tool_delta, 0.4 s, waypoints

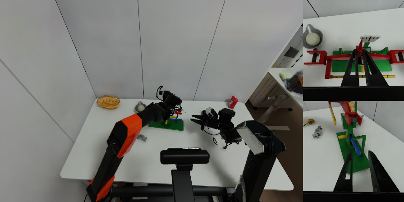R 246 648 492, -88 16 45, 46 1 89, 23. L 77 589 532, 11 60 79, 99 2 -16, 10. Camera 773, 0 71 70, 100 1 0

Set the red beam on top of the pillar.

R500500500500500500501 L490520508498504497490
